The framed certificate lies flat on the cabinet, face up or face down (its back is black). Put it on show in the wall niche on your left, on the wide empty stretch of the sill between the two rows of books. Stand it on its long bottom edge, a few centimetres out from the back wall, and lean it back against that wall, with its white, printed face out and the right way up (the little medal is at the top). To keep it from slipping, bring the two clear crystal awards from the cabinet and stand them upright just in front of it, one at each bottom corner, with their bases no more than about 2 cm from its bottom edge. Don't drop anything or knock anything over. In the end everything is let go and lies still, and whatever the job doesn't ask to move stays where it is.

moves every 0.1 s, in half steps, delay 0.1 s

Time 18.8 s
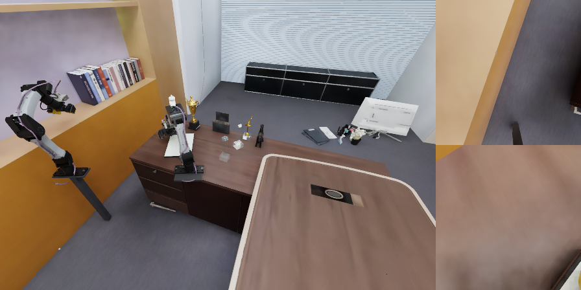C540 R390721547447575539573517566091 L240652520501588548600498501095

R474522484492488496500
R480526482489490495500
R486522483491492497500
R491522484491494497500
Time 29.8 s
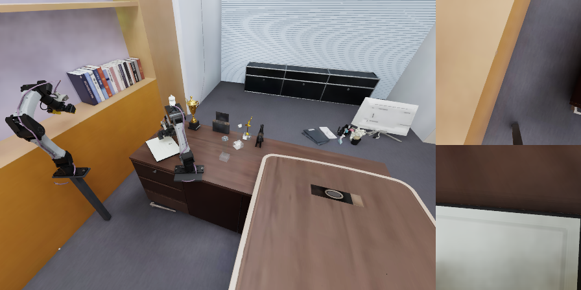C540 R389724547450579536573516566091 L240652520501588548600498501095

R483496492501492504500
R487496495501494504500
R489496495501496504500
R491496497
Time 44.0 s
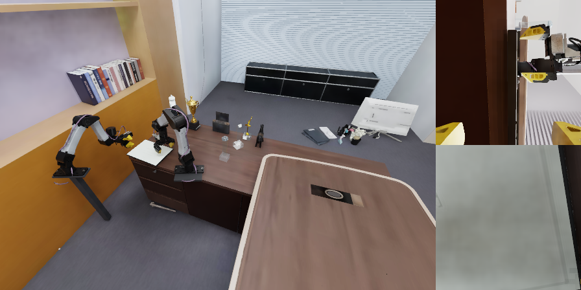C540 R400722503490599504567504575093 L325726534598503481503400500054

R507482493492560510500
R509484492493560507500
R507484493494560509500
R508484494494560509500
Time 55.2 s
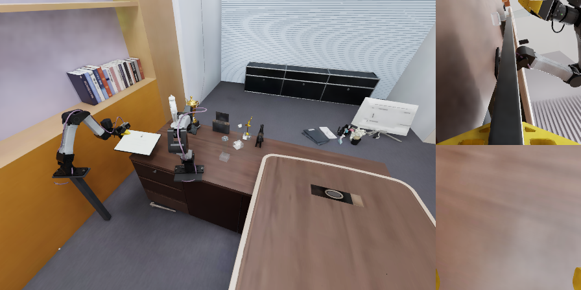C540 R444690516482583554597524495083 L329701528598501479496402478010

R563484479516516481500 L485390525557472488491
R565484477516518481500 L484390523558470489491
R563486476516520481500 L480392516559470491491
R562486477516522481500 L477390513561470494491
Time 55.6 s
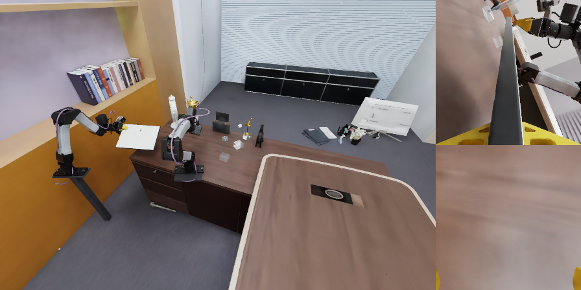C540 R454686512494577563598518487083 L328690530600501491497410457010

R561488475515522483500 L475390510564470495491
R562486474515522483500 L472394509564468495491
R562490474513524484500 L470398506564470497491
R558490475514522485500 L468402503564470497491
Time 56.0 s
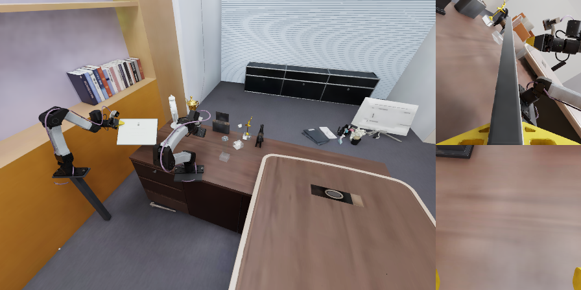C540 R464684506511570570596511473083 L325679530600503504505422437010

R553488475514520485500 L466402499565470499491
R552486477515520487500 L463400496566470501491
R552486477515522487500 L463400492567470502491
R552486477517522486500 L460400491568470504491
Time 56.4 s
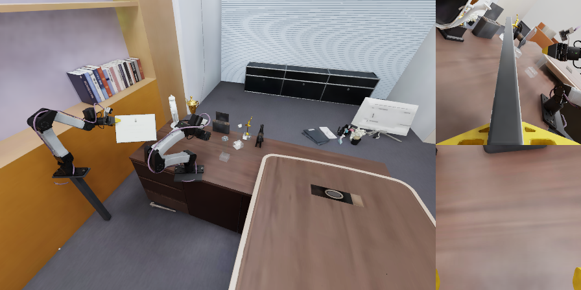C540 R474684500529565570590507457083 L320672529598505517516438423010

R552484477516522484500 L458404488569470506491
R555482477518522483500 L457408486571470507491
R555480477518522483500 L455412485569470508491
R553482475516524481500 L454414483570470510491
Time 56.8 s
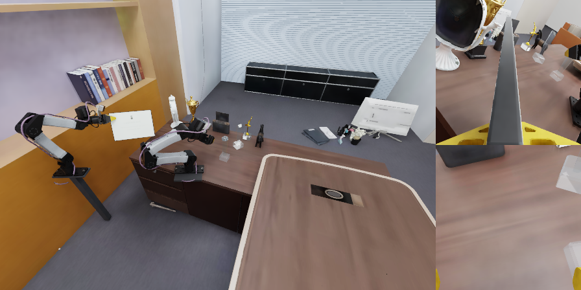C540 R483685493544560567580506441083 L315665526595507530530458414010

R548480472514524478500 L453414481571470512491
R545480467513526477500 L453414481571472512491
R533478477509516482500 L463420489561478507491
R529480478508514483500 L466422489558480506491
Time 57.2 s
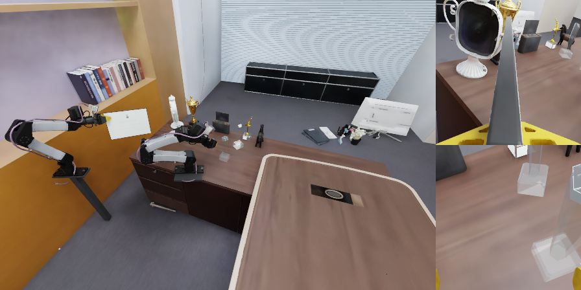C540 R490685486560554559568505427083 L309662523590510542543480412010

R525480480505512482500 L468424488555482506491
R526484477505514482500 L467422487555482506491
R520482486504508485500 L473418489552486501491
R518482488504506485500 L477416491550488499491
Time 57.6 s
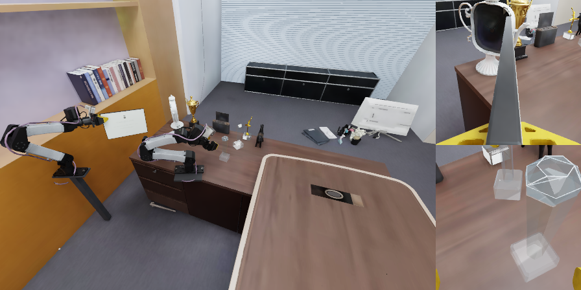C540 R493685481568550553560503420083 L305662521586512549550494414010

R518482490503506486500 L480418492549488498491
R516482489501506484500 L479418490548488499491
R515482490501506484500 L479414490549490498491
R516482489503508486500 L480412489549490498491
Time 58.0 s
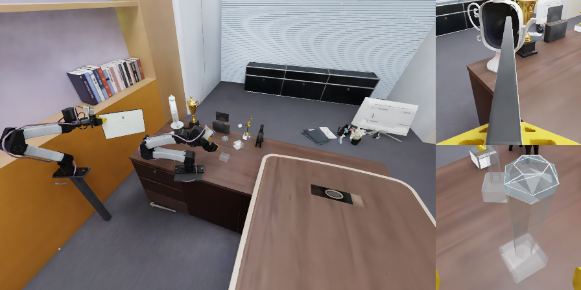C540 R495685478572548550556502417083 L303663520584514553553502415010

R516484489501508487500 L480412489551492496491
R515482490501506487500 L482414491548492496491
R514482493502504489500 L485412493544494494491
R512482496502502489500 L491412497542494491491
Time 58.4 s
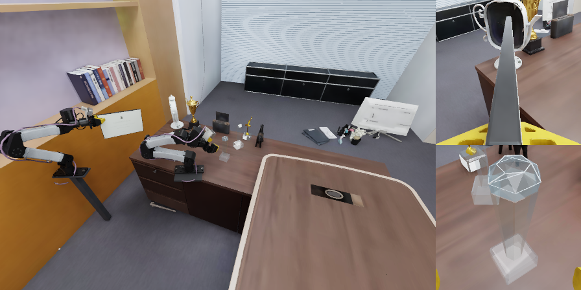C540 R496686476576546546552501414083 L301662518582515556555509417010

R509482503500498490500 L492410498541496489491
R508482504500496490500 L493410497540496487491
R509482503500496490500 L495408496540498487491
R509482503502498492500 L495410496538498488491
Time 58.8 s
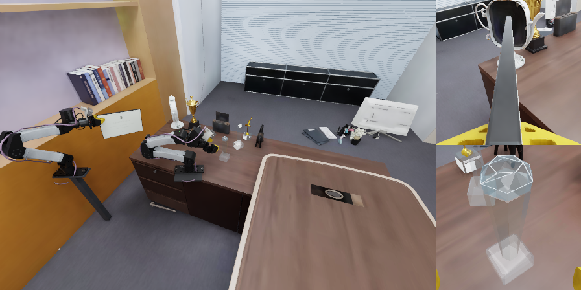C540 R496686475577546545551500414083 L300662518581514557556510418010

R508484504502498492500 L497418499536500489491
R505490504 L497428502532500490491
R504494502 L499436503528500491491
L501444502523500491491
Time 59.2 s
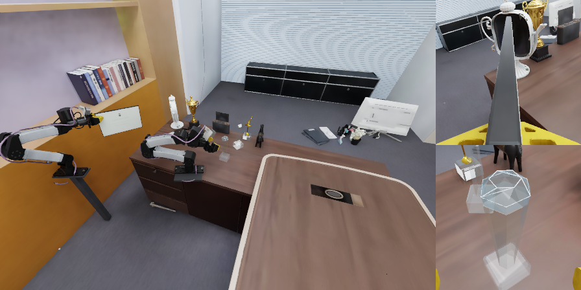C540 R497683475578542546551498414083 L300658518581509559557515419010

L503452501520502494491
L502462499515502494491
L502476499509502496491
L502492499
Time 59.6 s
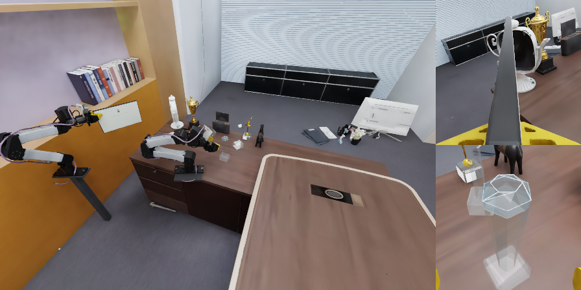C540 R497683476578541546552498414083 L300652518581501559557520421010

hold
L501508502
L501508502
L499508503
L499508503
L499508503
L499508503
L499508503
L499508503
L500506500
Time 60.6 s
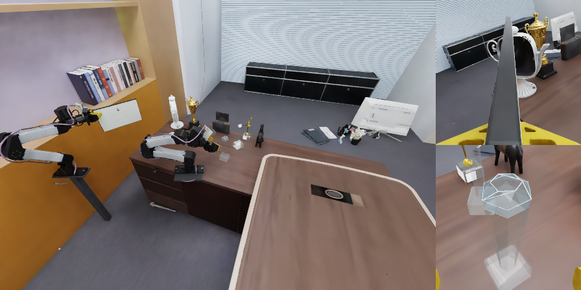C540 R497683476578542546551498414083 L300651518581500558557521421010

L500506500
L500504500
R499502496498496501500 L478496518497492499491
R498502494498492501500 L456486535494488499491
R498502497498492501500 L435476547495484496491
R493496505499490498500 L431468548495482496491
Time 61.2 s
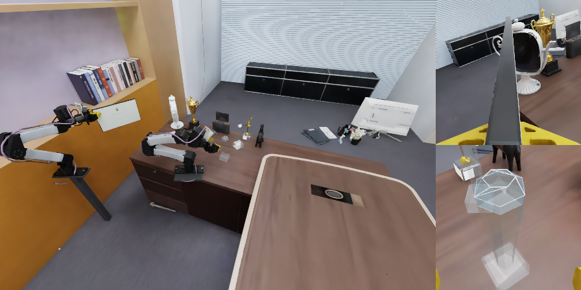C540 R498684474578543545550500414083 L296651522578501562561519423010

R491490511499488496500 L433468536497486495491
R493490507499492496500 L440470529495490496491
R493490505498494497500 L438474526495492496491
R497490502 L435478525492492496491
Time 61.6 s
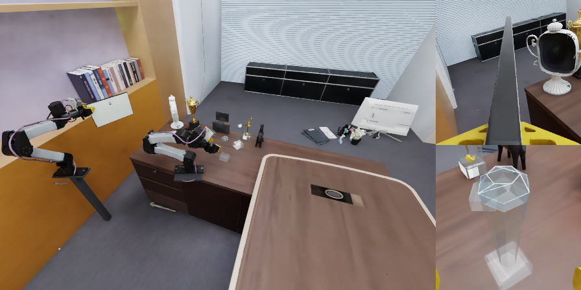C540 R498685475576543549554500416083 L282645530570500572571517432010

R498490501 L432480520492492496491
R500492500 L432482518491492494491
R501496497 L431482513491492494491
L430482512491492494491
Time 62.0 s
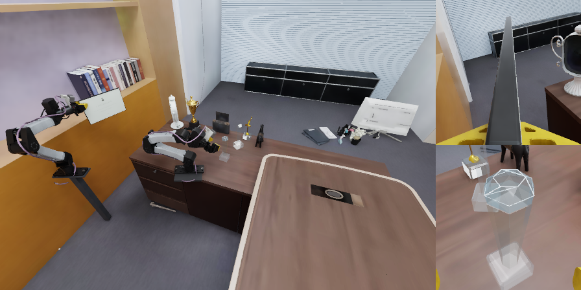C540 R497684475576543549555499417083 L269641535562499578577514438010

L430484507491492494491
L429486505490492492491
L428488501490492492491
L428490498489492491491
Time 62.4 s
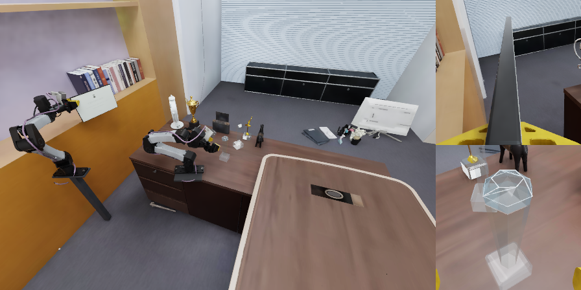C540 R497683475576543549555499416083 L255636537555499584583512446010

L428492494489490491491
L427492492488490489491
L427494489488492489491
L428496487487492487491
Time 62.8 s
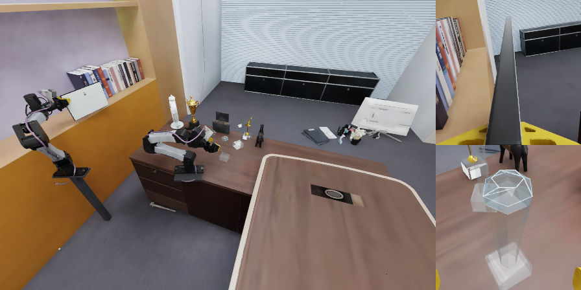C540 R497683475576543549555499416083 L241632536547498588588510453010

L428500484487492487491
L429502481488492486491
L429508488488494486491
L428512494488494486491
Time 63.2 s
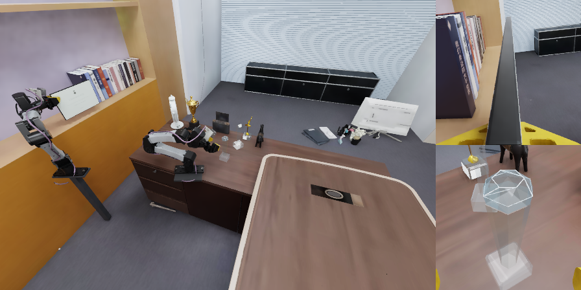C540 R497683475576543549555499416083 L227629533539498592592508461010

L427516507489498488491
L426518512490498490491
L426522519493500490491
L425524522494500492491
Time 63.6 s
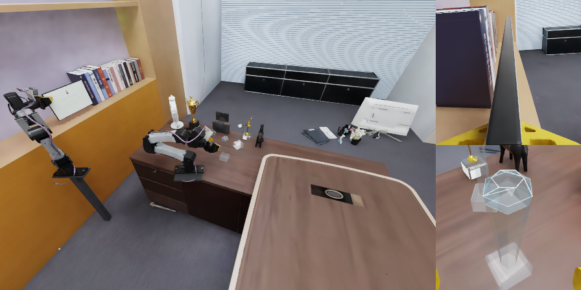C540 R497683475576543549555499416083 L214629534535500594593504465010

L425524525495500493491
L425522525497500495491
L425522525
L425522525495500496491
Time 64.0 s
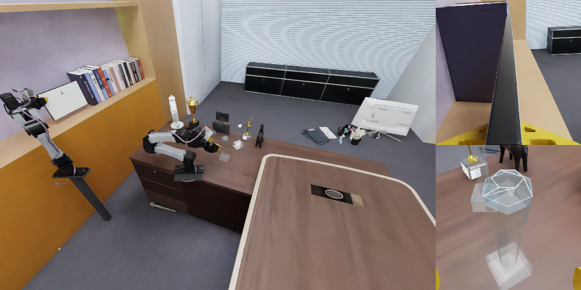C540 R497683475576543549555499416083 L200632539534500594594503466010

L423524526494500495491
L425524525494500495491
L450526515494500492491
L459532514493500490491
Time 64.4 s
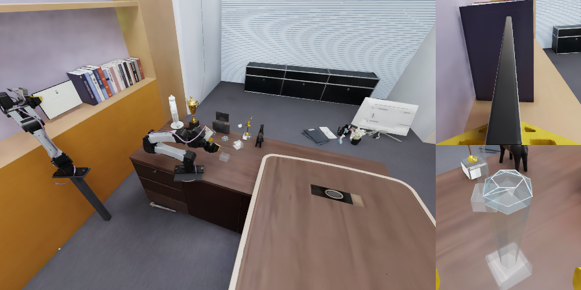C540 R497683475576543549555499416083 L188633543533500594594505467010

L463532513493502490491
L466526514494502492491
L464528511494500492491
L470532509494500492491
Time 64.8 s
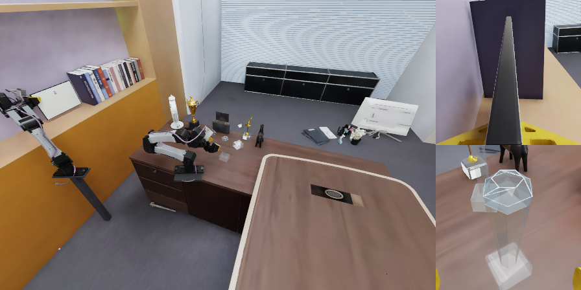C540 R497683475576543549555499416083 L182635545533500594594505467010

L472530509494500492491
L478528508494500492491
L482528505493500490491
L483528504494500492491
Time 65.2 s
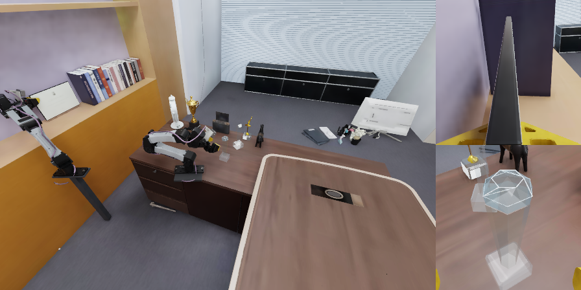C540 R497683475576543549555499416083 L178637547533500595594504468010

L483530504494500492491
L483532504494500492491
L486530505493500490491
L489526502494502492491
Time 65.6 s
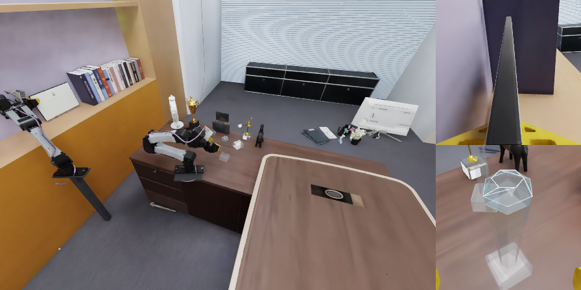C540 R497683475576543549555499416083 L176638547532500595595504468010

L494520502494502492491
L496518501494502492491
L496520501494500492491
L496520501494500492491
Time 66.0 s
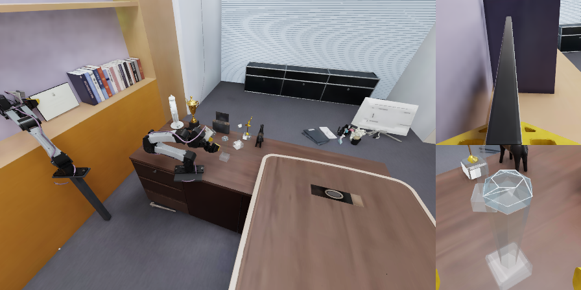C540 R497683475576543549555499416083 L176639547533500594594505467010

L496522501494500492491
L496520501494500492491
L497516499494500492491
L500510500497500495491
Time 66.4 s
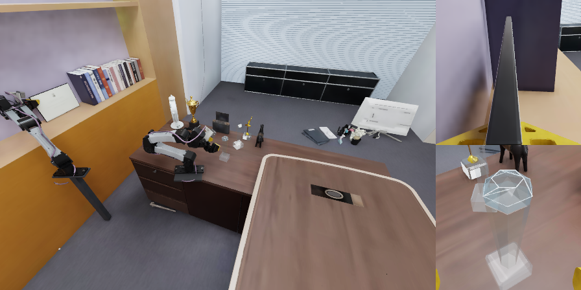C540 R497683475576543549555499416083 L175640547533500595594503467010

L502506499
L502506499
L502506499
L502506499
L502506499
L502506499
L502506499
L502506499
L502506499
L500506500
R509504506 L500506500498500497514
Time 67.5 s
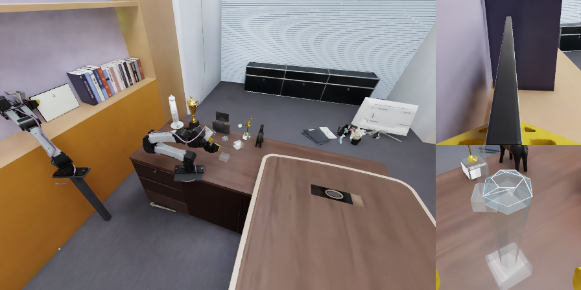C540 R497683475576543549555499416083 L175641547533501594594503467010

R515510511 L500506500
R523512513 L500504500
R532518507502506499500 L500500500500500500491
R537520501502510499500 L492500496501490502494
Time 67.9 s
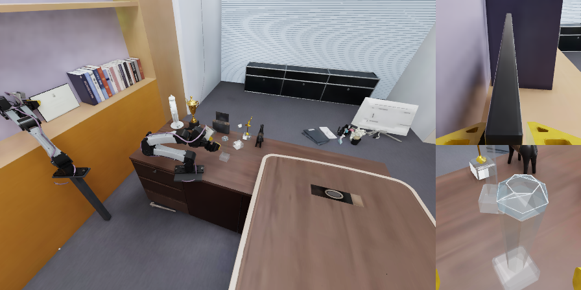C540 R498684478574543552559499419083 L175642547533501594594500467021

R540518502501512497500 L485500493502482499500
R539512504501510497500 L480498489503474501500
R538510506501510494500 L477488487505470504500
R538508503501512494500 L475480488505468507500
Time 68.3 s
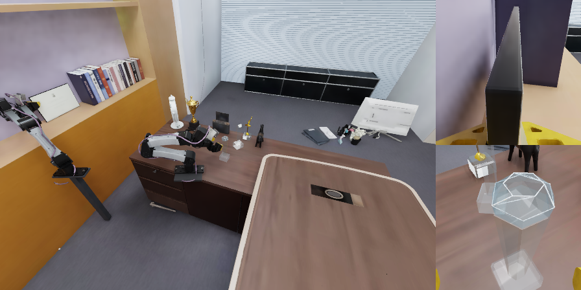C540 R501687480573544552558500419083 L174644546526502596596496474016

R537508504501510494500 L473478489505466507500
R535506505501510494500 L474480487506468505506
R535506505501508494500 L473486485505468504506
R532506507501508494500 L472488480505470504500
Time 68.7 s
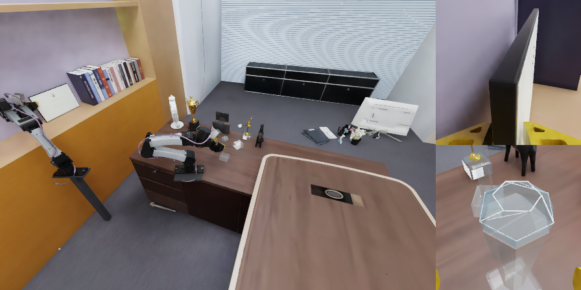C540 R505688482573545551557500418083 L171643544512502599599498488020

R532504507503508493500 L474486479505472504500
R530504508503508493500 L477484474506478505500
R530504508503508493500 L481482472505482507500
R530504508503506493500 L484482473505486507500
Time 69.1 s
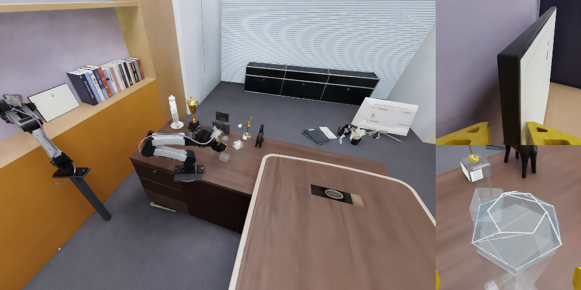C540 R509689484573545551557500418083 L168644540501503600600497499022

R526504506503506493500 L489482476505488507500
R523502506502506492500 L494486480505490504500
R517500503502506492500 L496488488505494504500
R515500504501506494500 L495488486503494505500
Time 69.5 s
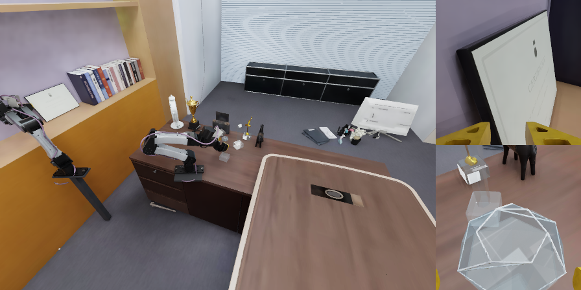C540 R512690485574544551557500418083 L166643536496502600600498505022

R516502501501506494500 L495486486503494505500
R518504505502506496500 L496486481503494505500
R517502503501506494500 L498488482503494505500
R512500504501504494494 L498488489503496505500
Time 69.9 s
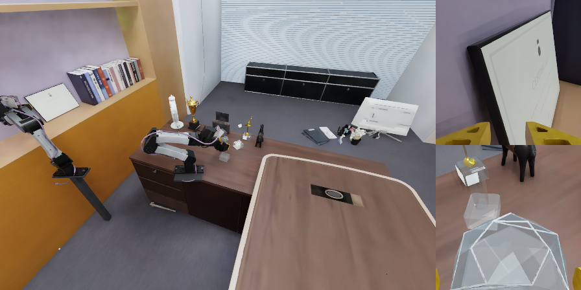C540 R513691486574545550557499418083 L166643534493502600600498507022

R507498500503504493494 L499490496
R506498498503504493488 L502490499
R504498499502504496488 L500490500
R503500498502506496488 L500490500
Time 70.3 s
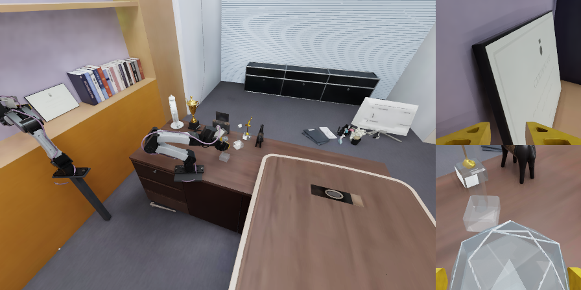C540 R514691487574544550556499417071 L165643533492502600600498508022

R503502498502504496488 L500490500
R502502499501504497488 L500490500
R502500499502502499488 L500492500
R503496501501500497488 L500494500
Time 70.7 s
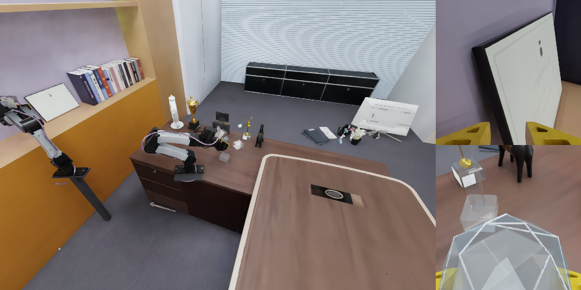C540 R514692486575544549555499416052 L165642533492501600600499508022

R502498499500500500488 L503496501
R500500500500500500488
R500500500500500500488
R498500501500500500488
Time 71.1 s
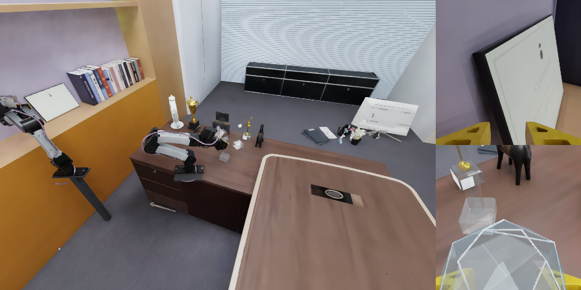C540 R515691486576543549554499416038 L165641533492500600600501508022

R498502501498500501494
R498500501500500500494
R498502501498500501494
R498502501500498500504
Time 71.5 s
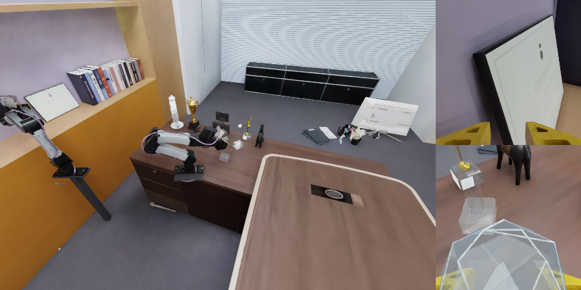C540 R515691486576543549554499416038 L165641533492500600600500508022

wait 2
R490476500 L526502489499504498510
R480452499500496500500 L553504478499508498510
R469438512500488500500 L575500475500512500510
R466424528501480497500 L585494478500516500505
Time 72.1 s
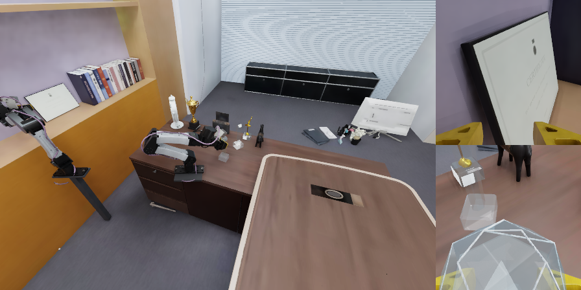C540 R513691486575546548554500416038 L170642531492501600600499508033

R466416553503468491500 L584494491500518500507
R467408571507460485500 L580502503499518498500
R466400581511456480500 L579508523498518497505
R466394589513454477500 L578510536497518495500
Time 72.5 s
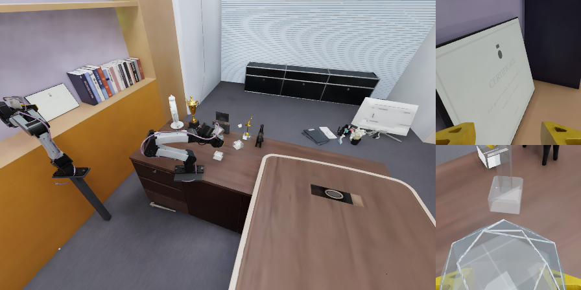C540 R505691491563554555565502424038 L182640529498500600600502502041

R464386588516452474500 L577508542497516495500
R465380587521452471500 L573508542498512497500
R464372585525454469500 L572508541498510497500
R460370586526454470500 L570510539498508497500
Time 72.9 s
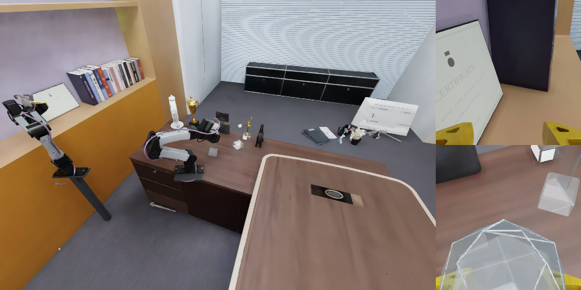C540 R496689502547558567580504440038 L196640535509500600600501491043

R453370583527452472500 L570508534498508497506
R449370581528452474500 L570510534498506497506
R444374575531452474500 L572510531497506495505
R439376574530452477500 L573510528497506495500
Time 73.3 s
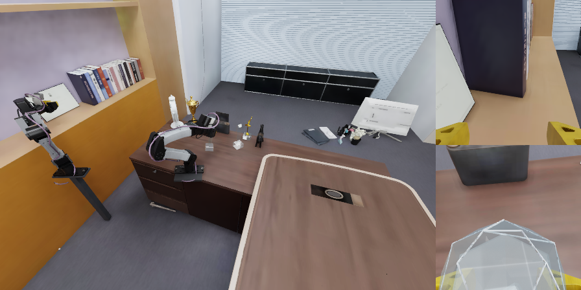C540 R487685512531557576591504459038 L210640541516499599599502484049

R433376568531452478500 L572510523497506495500
R430376565532452480500 L572510521497508495500
R426376558534454482500 L573512518495508496505
R421376552535454483500 L573514515495508496505
